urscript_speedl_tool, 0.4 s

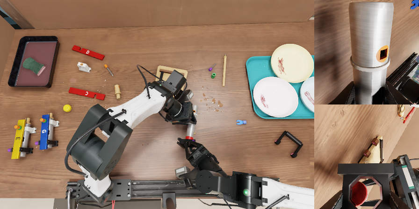R 98 690 87, -44 50 74, -50 -82 26, 42. L 112 717 173, 64 71 -29, 73 -68 -6, 28. Camera 795, -2 95 32, 100 3 0

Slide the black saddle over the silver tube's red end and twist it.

speedl(in_tool([0.001, -0.002, 0.000, 0.00, 0.00, 0.00]), a=5) # right
rq_move(255) # right
speedl(in_tool([0.000, 0.000, 0.000, 0.00, 0.00, 0.00]), a=5) # left
rq_move(255) # left
